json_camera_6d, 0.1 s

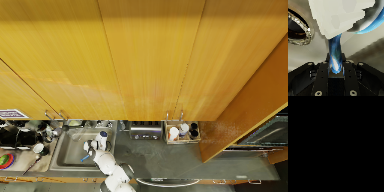R -511 562 1455, -49 70 52, 52 71 -48, 23. Camera 1553, -3 -58 -82
{"arm": {"position": [-0.511, 0.562, 1.455], "rotation": [0.705, -0.038, 0.708, 0.516, 0.713, -0.475], "gripper": 0.023}}

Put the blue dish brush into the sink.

{"arm": {"position": [-0.512, 0.567, 1.470], "rotation": [0.717, 0.016, 0.697, 0.485, 0.706, -0.515], "gripper": 0.000}}
